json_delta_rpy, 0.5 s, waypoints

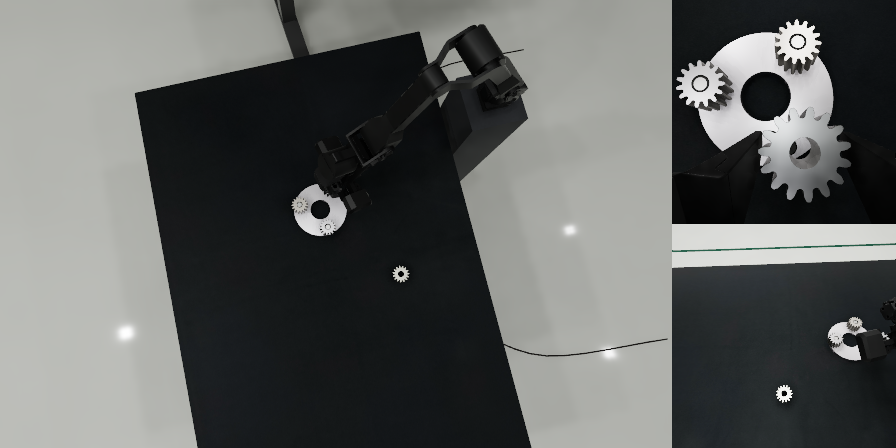R 428 112 74, 44 10 -89, 23 -97 0, 46. Camera 485 378 1185, -4 -15 -99, -97 23 0

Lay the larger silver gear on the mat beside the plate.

{"arm": {"position": {"x": 9.1, "y": -120.6, "z": -18.9}, "rotation": {"roll": -0.3, "pitch": 0.2, "yaw": -15.0}, "grip": 0.00}}
